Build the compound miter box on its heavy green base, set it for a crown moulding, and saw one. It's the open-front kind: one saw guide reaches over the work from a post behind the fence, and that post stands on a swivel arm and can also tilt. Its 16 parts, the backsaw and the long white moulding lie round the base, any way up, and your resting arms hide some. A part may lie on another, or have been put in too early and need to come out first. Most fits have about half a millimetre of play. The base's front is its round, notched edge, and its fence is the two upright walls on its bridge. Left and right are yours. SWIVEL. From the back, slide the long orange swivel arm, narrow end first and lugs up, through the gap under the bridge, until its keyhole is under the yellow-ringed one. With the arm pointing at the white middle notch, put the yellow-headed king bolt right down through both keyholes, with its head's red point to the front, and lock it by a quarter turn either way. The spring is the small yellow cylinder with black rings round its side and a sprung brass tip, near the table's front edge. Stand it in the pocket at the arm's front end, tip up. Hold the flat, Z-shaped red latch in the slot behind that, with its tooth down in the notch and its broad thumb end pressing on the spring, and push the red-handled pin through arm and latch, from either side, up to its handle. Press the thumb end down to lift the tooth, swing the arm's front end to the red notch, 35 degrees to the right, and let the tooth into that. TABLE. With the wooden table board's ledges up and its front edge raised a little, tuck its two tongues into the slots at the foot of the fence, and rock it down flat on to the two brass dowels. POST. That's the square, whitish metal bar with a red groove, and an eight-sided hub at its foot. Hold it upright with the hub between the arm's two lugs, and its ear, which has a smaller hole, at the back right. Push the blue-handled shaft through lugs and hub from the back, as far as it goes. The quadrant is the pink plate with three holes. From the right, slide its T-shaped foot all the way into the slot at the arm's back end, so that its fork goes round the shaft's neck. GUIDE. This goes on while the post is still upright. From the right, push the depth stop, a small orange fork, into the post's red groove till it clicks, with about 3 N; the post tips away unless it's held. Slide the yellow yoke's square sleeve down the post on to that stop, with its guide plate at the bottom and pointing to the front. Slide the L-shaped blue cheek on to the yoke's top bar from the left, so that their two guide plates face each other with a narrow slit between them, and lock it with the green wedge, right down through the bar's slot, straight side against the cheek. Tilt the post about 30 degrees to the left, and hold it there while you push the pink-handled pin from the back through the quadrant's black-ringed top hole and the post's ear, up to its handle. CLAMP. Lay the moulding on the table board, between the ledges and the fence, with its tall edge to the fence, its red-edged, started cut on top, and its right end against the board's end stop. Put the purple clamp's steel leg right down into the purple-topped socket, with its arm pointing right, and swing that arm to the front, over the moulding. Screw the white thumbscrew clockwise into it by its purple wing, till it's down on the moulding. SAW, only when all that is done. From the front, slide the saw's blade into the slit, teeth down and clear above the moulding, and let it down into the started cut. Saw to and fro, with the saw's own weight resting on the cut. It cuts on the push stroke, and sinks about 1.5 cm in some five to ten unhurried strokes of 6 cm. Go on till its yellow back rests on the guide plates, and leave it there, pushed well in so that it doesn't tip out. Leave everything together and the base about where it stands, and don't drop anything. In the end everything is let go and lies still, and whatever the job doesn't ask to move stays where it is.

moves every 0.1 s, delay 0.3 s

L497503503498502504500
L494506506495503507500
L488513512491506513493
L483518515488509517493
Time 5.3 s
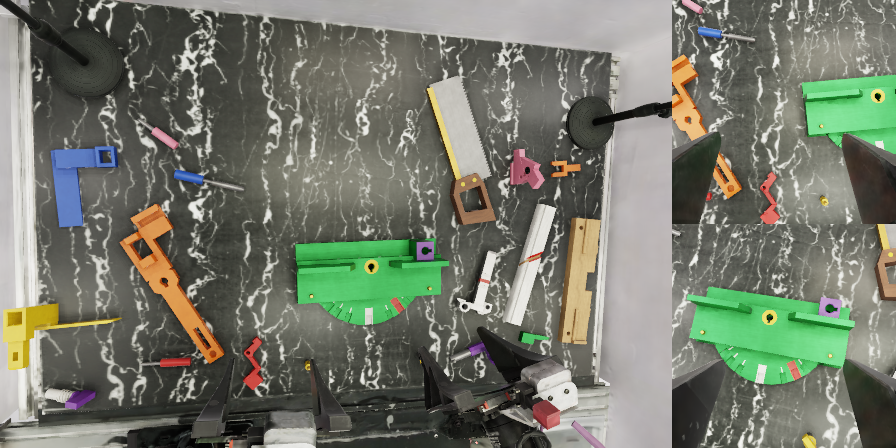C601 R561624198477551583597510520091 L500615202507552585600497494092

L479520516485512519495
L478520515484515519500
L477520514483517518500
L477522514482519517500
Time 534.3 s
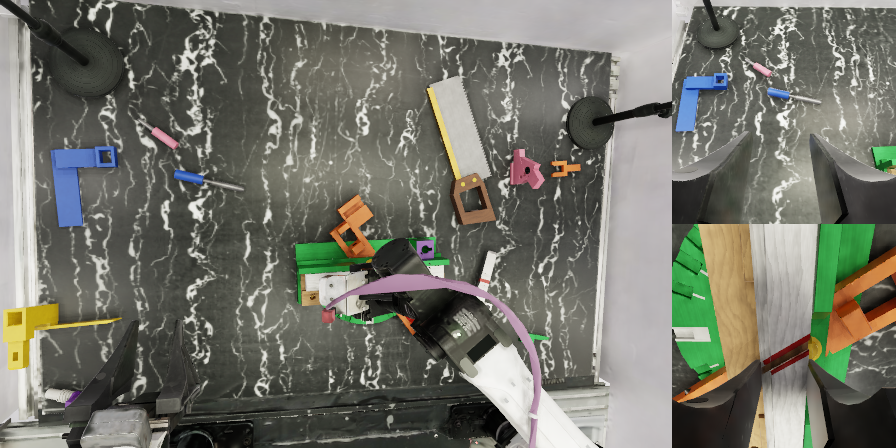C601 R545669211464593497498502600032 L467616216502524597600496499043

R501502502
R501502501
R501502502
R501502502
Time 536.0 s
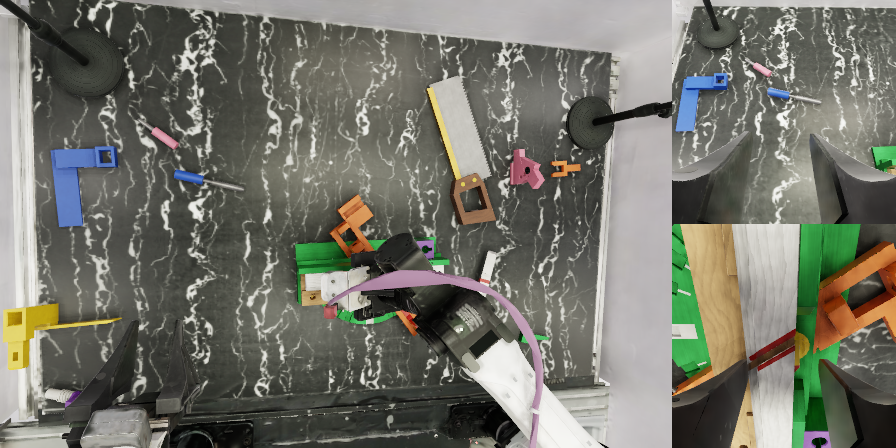C601 R547670214464593499497500600056 L467616216502524597600496499043

R495500491
R499492492
R502484493
R505476493
R506468496
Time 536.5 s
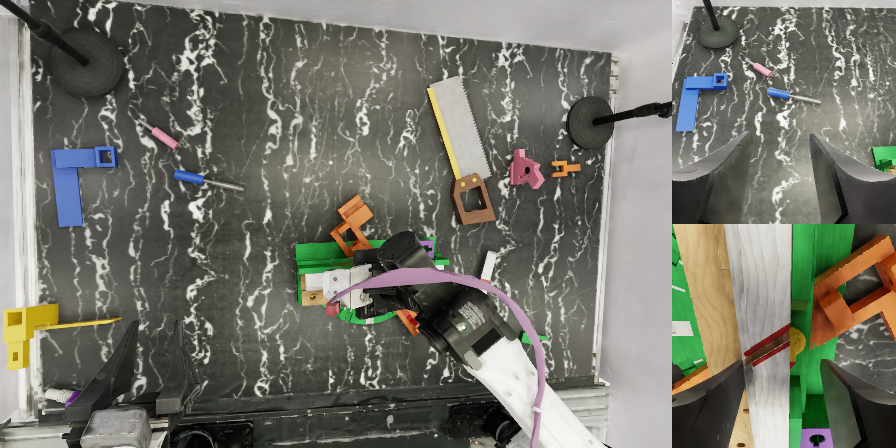C601 R547670214464593500498499600056 L467616216502524597600496499043

R501468501501500503500
R498471504503500505500
R497477503503500505500
R496479504504500505500
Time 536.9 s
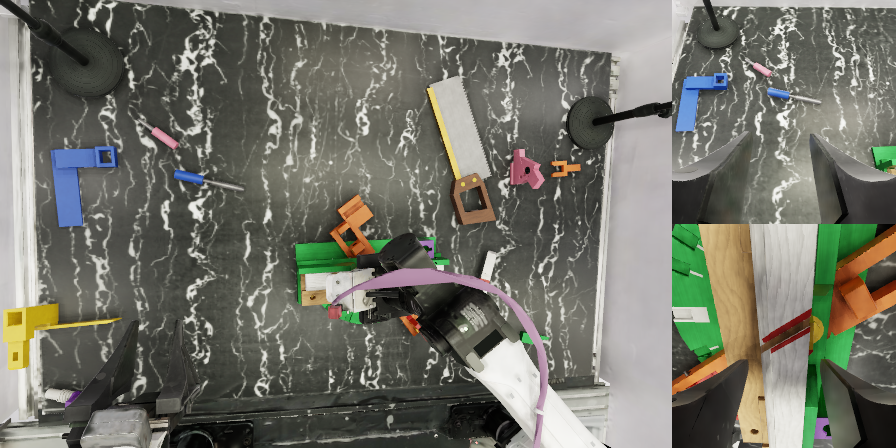C601 R549667211468595495498505600056 L467616216502524597600496499043

R495479505504500506500
R495479506504500506500
R495480506504500506500
R495481505504500505500
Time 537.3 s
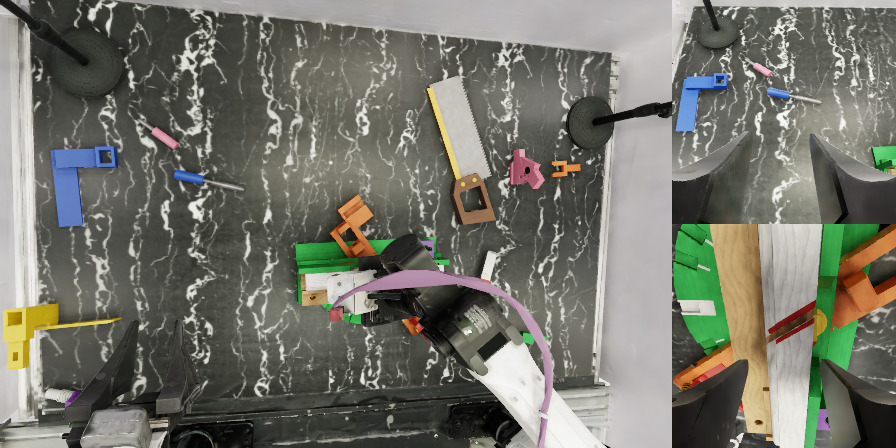C601 R550667211469595494498506600056 L467616216502524597600496499043

R496486504503500504500
R497494502501500503500
R498502500
R500505499
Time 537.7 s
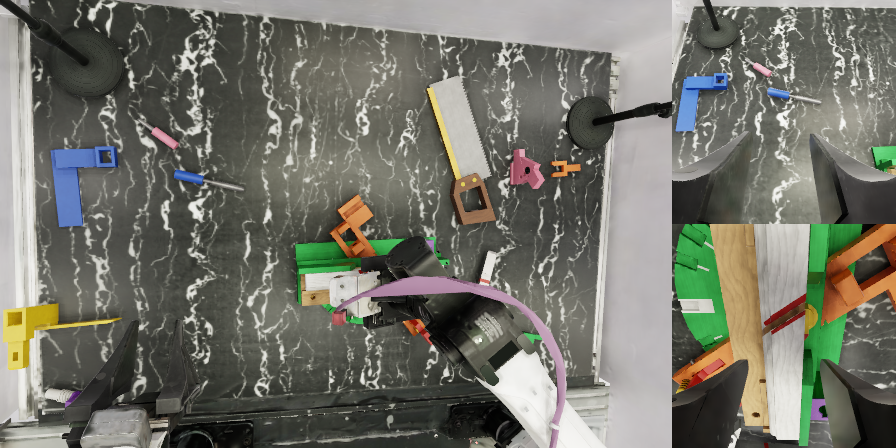C601 R549661212465594498498501600056 L467616216502524597600496499043

R500505498
R500506498
R501505498
R501505498
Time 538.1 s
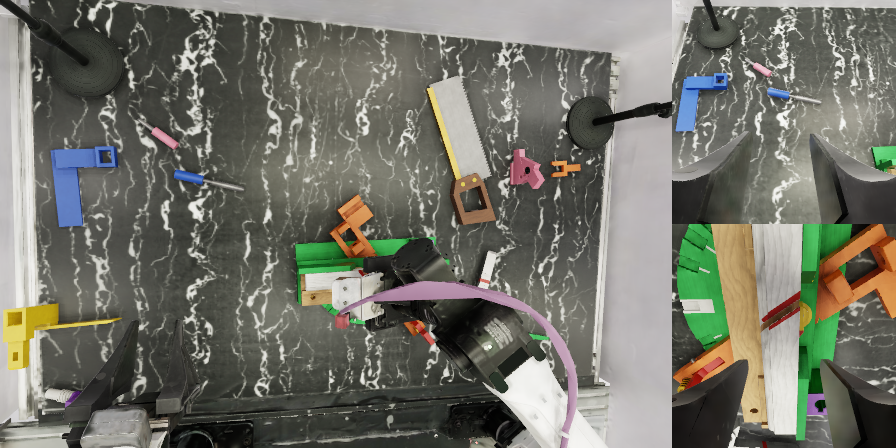C601 R549660212464593498498501600056 L467616216502524597600496499043

R501505498
R501505498
R501505498
R501505499
R500504499
R500503500
R500502500
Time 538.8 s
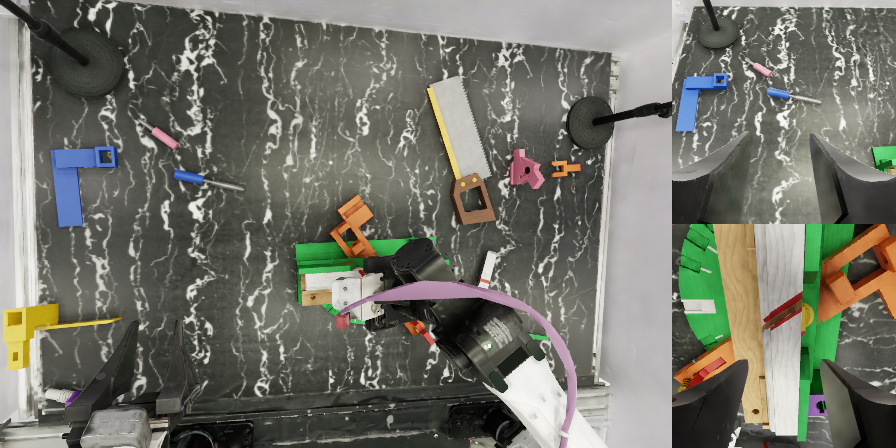C601 R549661212464593498498502600056 L467616216502524597600496499043

R500502500
R500502501
hold
hold
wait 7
